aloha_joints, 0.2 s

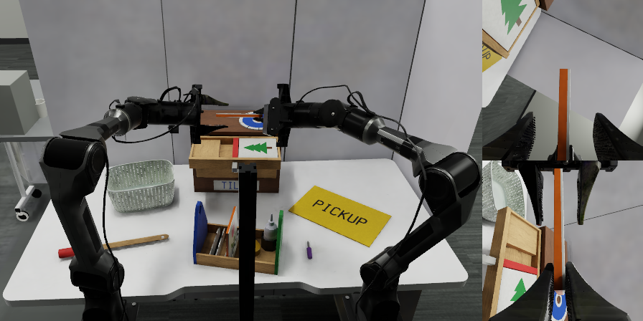R joints 37 68 -62 28 20 -100, 288 -51 397, 65 69 -31, 46 -3 89, 8. L joints -16 83 -69 -82 51 -16, 338 39 375, 37 -90 -23, 46 -4 89, 47. Camera -657 28 870, 84 -3 -54, -4 -100 0
[-0.287, 1.450, -1.198, -1.435, 0.888, -0.279, 0.48, 0.642, 1.185, -1.084, 0.482, 0.350, -1.750, 0.08]

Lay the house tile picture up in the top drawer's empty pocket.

[-0.288, 1.434, -1.191, -1.429, 0.880, -0.283, 0.05, 0.642, 1.185, -1.084, 0.482, 0.350, -1.750, 0.00]
